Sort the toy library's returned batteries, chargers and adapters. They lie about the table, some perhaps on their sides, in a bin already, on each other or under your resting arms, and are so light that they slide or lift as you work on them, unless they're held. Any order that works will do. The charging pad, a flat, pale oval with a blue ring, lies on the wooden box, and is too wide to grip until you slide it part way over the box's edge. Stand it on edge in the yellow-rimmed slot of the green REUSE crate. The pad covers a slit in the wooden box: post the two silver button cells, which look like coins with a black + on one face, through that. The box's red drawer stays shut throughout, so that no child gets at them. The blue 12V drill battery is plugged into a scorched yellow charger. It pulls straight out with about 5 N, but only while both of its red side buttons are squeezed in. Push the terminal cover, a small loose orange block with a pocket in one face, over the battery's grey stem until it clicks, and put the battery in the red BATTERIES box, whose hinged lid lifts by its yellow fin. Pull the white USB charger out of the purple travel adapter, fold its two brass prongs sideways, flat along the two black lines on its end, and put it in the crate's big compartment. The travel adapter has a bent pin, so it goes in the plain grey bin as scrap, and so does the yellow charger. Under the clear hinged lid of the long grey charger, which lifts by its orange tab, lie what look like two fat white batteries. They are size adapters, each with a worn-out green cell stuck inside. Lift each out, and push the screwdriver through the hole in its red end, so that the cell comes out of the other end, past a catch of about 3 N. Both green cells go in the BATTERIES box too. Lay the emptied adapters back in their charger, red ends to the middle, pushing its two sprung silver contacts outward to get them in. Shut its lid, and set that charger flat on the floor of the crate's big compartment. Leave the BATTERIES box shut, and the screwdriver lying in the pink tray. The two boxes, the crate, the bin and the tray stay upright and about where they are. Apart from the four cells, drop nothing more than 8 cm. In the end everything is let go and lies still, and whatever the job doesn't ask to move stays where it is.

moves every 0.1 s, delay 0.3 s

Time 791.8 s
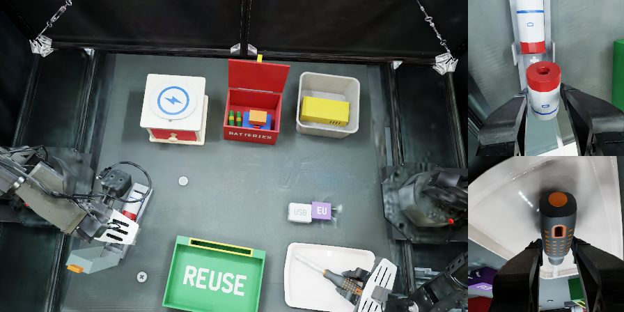C572 R564725243464590524445500417030 L435708279509600501594492466032

R504502503502497500490 L494509506504500504490
R504502503502497500490 L494509506504500504490
R504502503502497500490 L494509506504501504490
R504502503502497500490 L494509506503501504490
R505502503502497499490 L495509506503501504490
R505502503502497499490 L495508506503501504490
R504502503 L495508506503501504490
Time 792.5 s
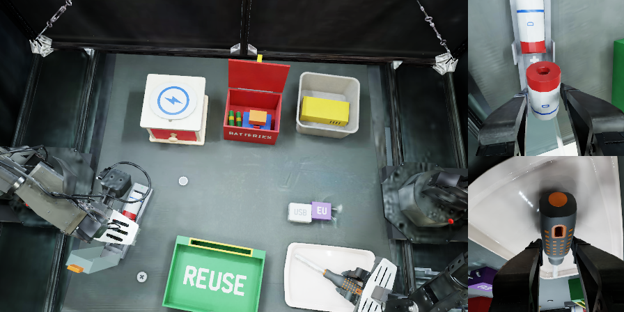C572 R564725243464590524445500417030 L435708279509600501594492466032

R504502503502497500490 L494509506504501504490
R504502503502498500490 L495509507504500504490
R503501503 L495508506503500504490
R504502503502497500490 L495509506503500504490
R504502503502497500490 L495509506503500504490
R504502503502497500490 L495508506504501504490
R503501502501497500490 L495508507504501504490
R504501503 L495509507504500504490
R504502504502498500490 L495508506503500503490
R504502503 L495508507503500504490
R504502504502498500490 L495508506503501504490
R504501503502497500514 L495511507504501503490
R503501503502497500512 L496514508505501503490
R504502503502497500508 L496513508505501503490
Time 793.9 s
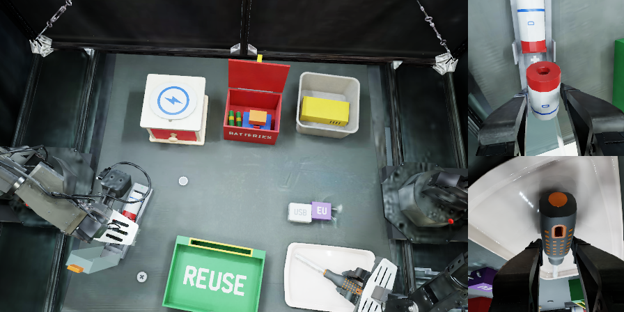C572 R564725243464590524445500417030 L435708279509600501594492466032

R504502503502497500500 L495511507505500504490
R504501503502497500500 L494510506504500504490
R504502503502497500500 L494509506504500504490
R504502503502497500500 L494509506504501504490
